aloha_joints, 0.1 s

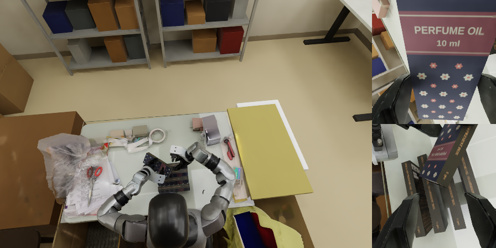R joints -73 -41 41 1 37 71 58, 288 -15 168, -5 60 -80, 95 -21 -22, 46. L joints -36 57 -42 -25 37 20 -49, 321 93 111, 62 -32 -72, -58 43 -69, 61. Camera -89 -46 1124, 54 -4 -84, -9 -100 -2
[-0.635, 0.995, -0.733, -0.432, 0.640, 0.352, -0.861, 0.75, -1.280, -0.716, 0.723, 0.019, 0.649, 1.237, 1.015, 0.57]

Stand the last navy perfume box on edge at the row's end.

[-0.545, 0.895, -0.772, -0.556, 0.853, 0.605, -0.783, 0.58, -1.326, -0.679, 0.675, 0.092, 0.673, 1.327, 0.989, 0.63]
